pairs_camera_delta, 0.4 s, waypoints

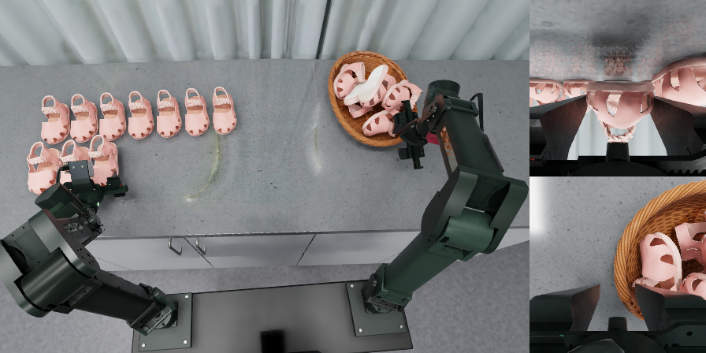R 356 -96 839, -4 9 99, -12 -99 8, 42. L -444 0 853, -11 -56 82, -99 12 -5, 64. Camera 823, 0 -41 -91

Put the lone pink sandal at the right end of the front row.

R: position x=+0 y=+2 z=+3 rotation rx=+0.0 ry=-0.1 rz=+0.6 grip=-1 | L: position x=-1 y=+0 z=+1 rotation rx=+0.1 ry=-0.1 rz=+0.0 grip=-7
